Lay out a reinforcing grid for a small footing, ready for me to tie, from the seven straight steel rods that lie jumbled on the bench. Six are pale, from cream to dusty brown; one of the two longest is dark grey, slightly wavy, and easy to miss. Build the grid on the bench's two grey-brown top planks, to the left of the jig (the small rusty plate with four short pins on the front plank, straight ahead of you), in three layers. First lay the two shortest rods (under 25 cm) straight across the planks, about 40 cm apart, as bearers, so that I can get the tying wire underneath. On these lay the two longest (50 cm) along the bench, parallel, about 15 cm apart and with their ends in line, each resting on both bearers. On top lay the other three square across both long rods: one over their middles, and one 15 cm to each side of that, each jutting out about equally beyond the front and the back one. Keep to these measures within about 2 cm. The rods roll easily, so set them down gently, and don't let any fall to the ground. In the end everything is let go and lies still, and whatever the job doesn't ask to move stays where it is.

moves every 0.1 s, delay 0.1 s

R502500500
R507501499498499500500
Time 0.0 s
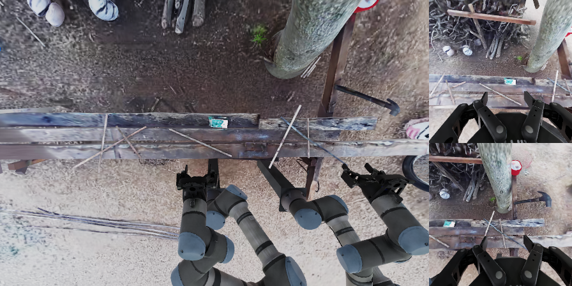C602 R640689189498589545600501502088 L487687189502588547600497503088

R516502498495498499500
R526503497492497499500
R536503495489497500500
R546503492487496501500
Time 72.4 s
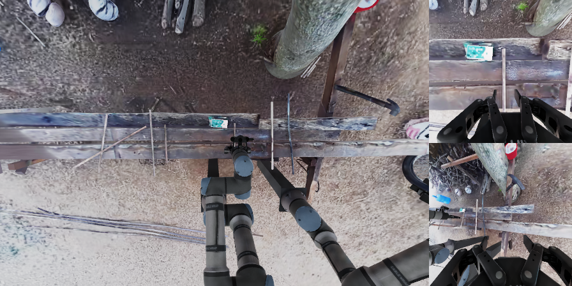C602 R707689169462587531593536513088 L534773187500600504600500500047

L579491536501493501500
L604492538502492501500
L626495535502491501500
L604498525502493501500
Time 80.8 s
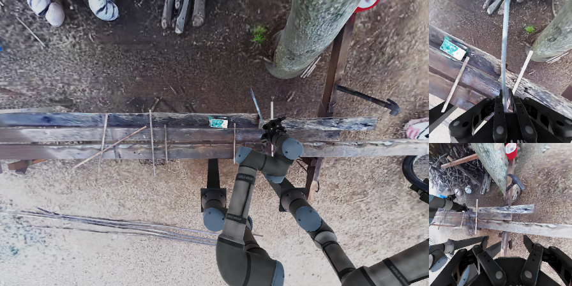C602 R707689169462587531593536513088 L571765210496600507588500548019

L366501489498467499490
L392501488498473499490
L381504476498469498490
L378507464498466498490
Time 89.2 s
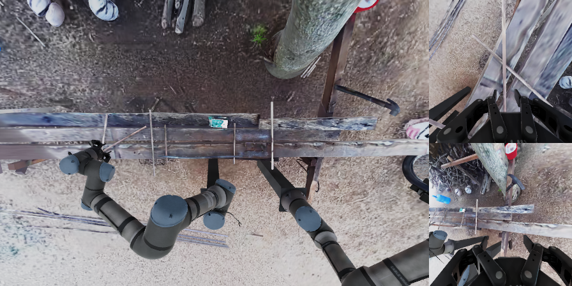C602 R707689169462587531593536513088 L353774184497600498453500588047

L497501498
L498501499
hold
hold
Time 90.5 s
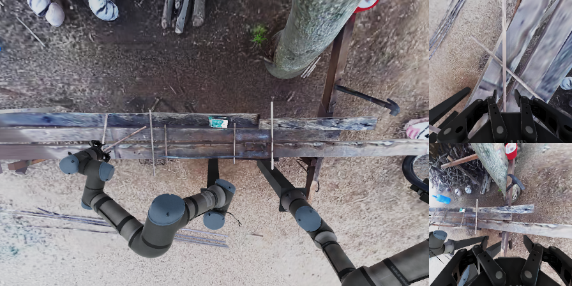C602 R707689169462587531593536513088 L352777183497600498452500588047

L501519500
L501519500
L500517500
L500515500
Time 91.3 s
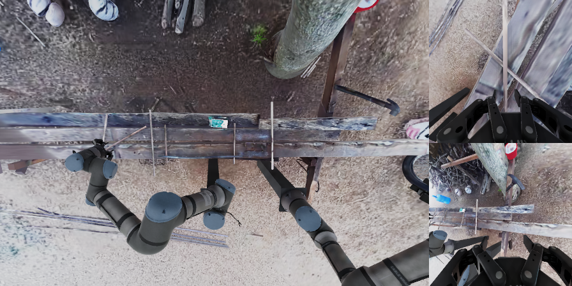C602 R707689169462587531593536513088 L352785183497600498452500588047

L500504500
L501503500
L501502500500500500460
L501502500500500500460
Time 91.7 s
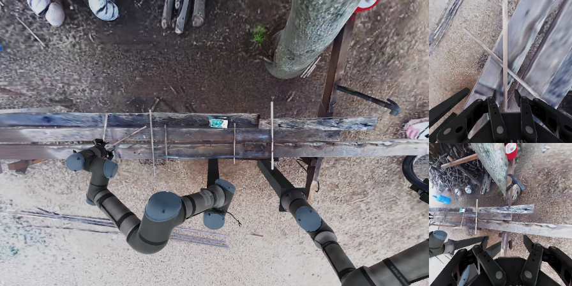C602 R707689169462587531593536513088 L352786183497600498452500588047

L500501500500500500460
hold
L500500500500500500468
L500500500500500500483
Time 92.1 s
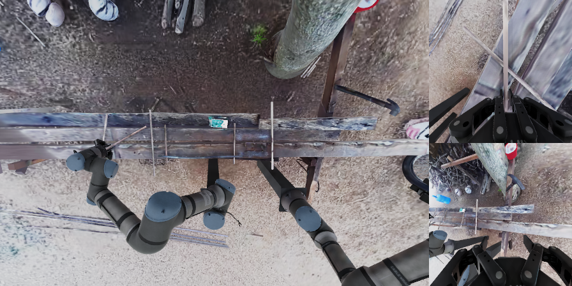C602 R707689169462587531593536513088 L352786183497600498452500588014

L500495500500500500490
L500492500500500500490
L500486500500500500490
L500480500
L499475501
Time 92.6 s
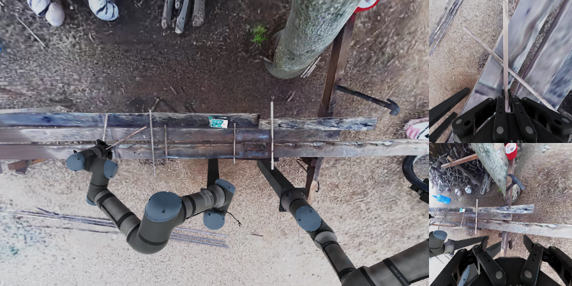C602 R707689169462587531593536513088 L352785183497600498452500588011

L499473501
L499472501
L499476501
L499476501
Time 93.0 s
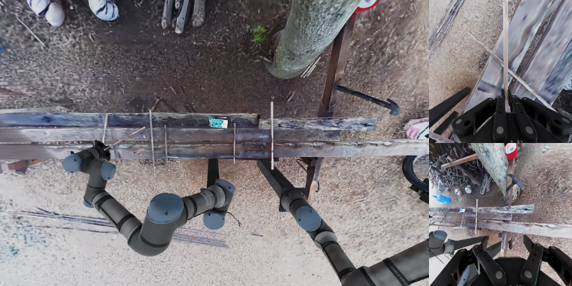C602 R707689169462587531593536513088 L352780183497600498452500588011

L499476500
L499475500
L499473500
L499472500
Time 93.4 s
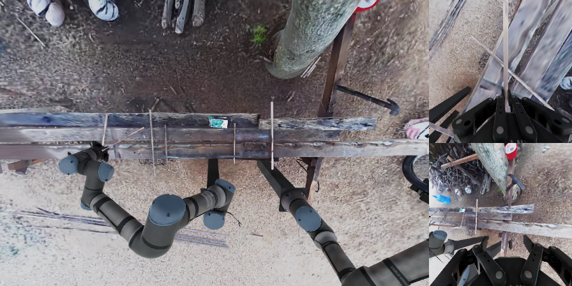C602 R707689169462587531593536513088 L352775183497600498452500588011

L499477501
L500483501
L500488501
L500492500
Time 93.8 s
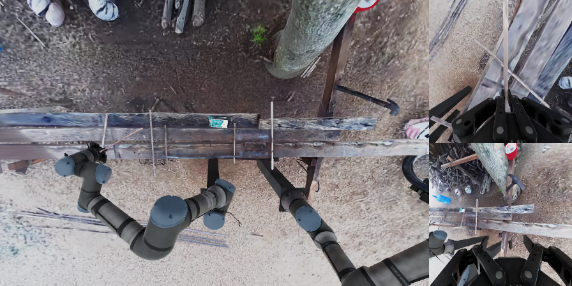C602 R707689169462587531593536513088 L352770183497600498452500588011

L500494500
L499495500
L499496500
L499498500
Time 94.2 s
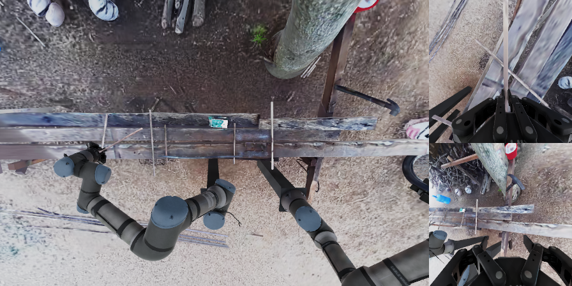C602 R707689169462587531593536513088 L352769183497600498452500588011

L500499500
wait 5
L510501507
L537500526500504500490
L580499551501509499490
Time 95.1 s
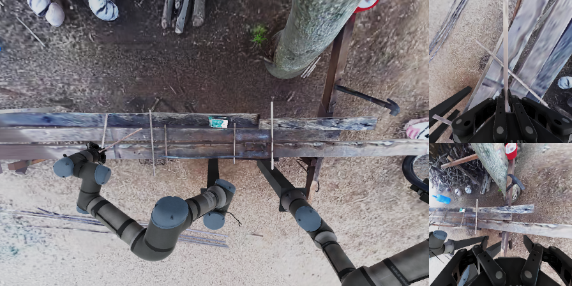C602 R707689169462587531593536513088 L352768184497600498452500588011

L631499573501514499490
L617500563501513499490
L590500546501510499490
L619502547500513499490
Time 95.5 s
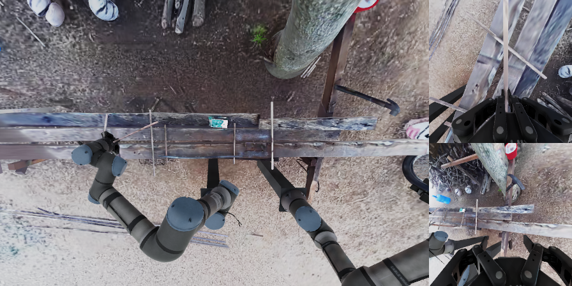C602 R707689169462587531593536513088 L375768198497600499460500592011

L662504547500517499490
L643504539500515499490
L611503527500511499490
L636506518501514499490
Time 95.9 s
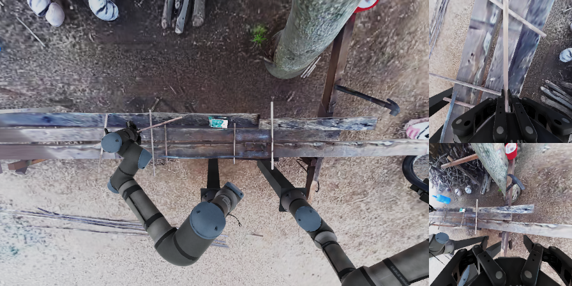C602 R707689169462587531593536513088 L406769210498600499471500596011

L603505510501510499490
L644509502501515498490
L613507498500512499490
L639511486500515498490
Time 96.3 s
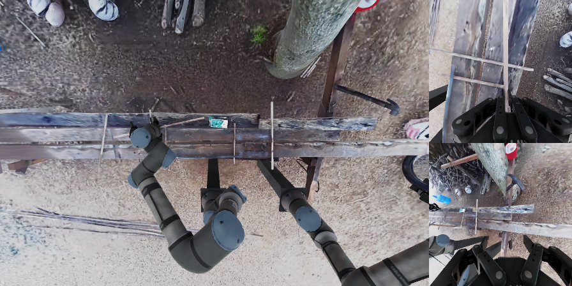C602 R707689169462587531593536513088 L434770214499600500481500598011

L605509486500511499490
L617511476500513499490
L612512469500513499490
L596511470500511499490
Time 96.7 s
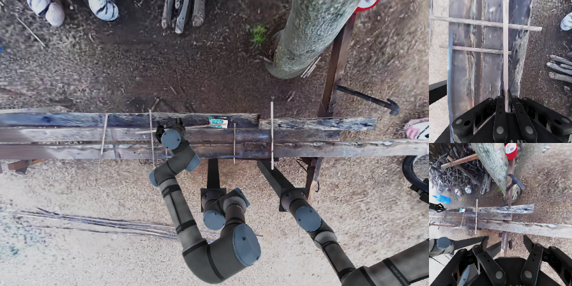C602 R707689169462587531593536513088 L463773212500600500492500600011

L569509476500508499490
L542506484500505499490
L522503491
L511501496
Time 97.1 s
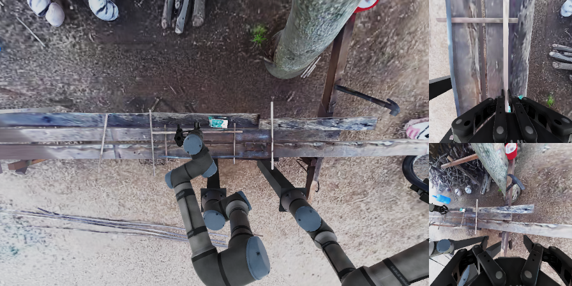C602 R707689169462587531593536513088 L482775206501600500499500600011

L505500498
L503500499
hold
hold
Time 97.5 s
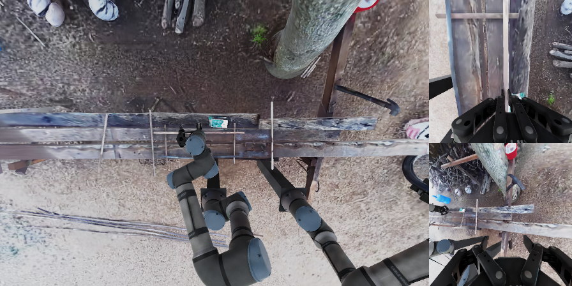C602 R707689169462587531593536513088 L484775205501600500500500600011

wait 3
L499504501
L499509501
L499513501
L499516500
